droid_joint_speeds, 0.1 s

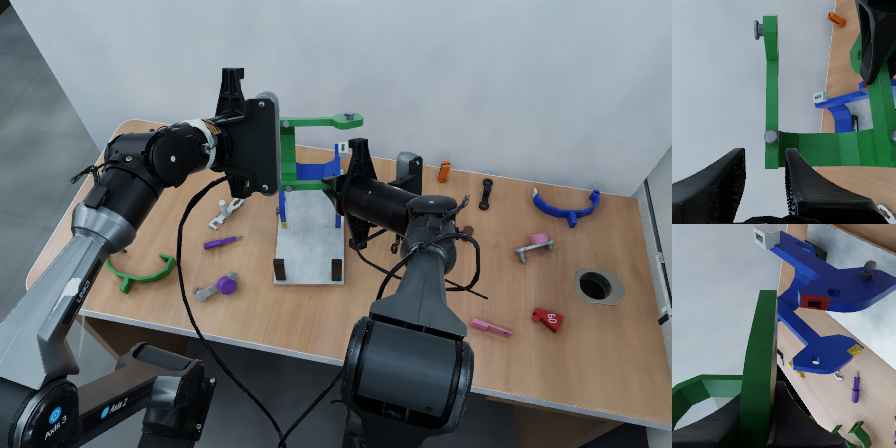R joints -7 77 -40 77 47 5, 318 -16 187, 56 68 -48, -56 -13 -82, 10. L joints -8 58 -55 -19 34 95, 312 74 297, 81 -29 -51, -56 -12 -82, 27. Camera -178 -117 807, 56 11 -82, 20 -98 1

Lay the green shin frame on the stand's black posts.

[0.00, 0.00, 0.00, 0.00, 0.00, 0.00, 1.00, -0.03, 0.15, 0.02, -0.06, -0.16, 0.08, 0.70]
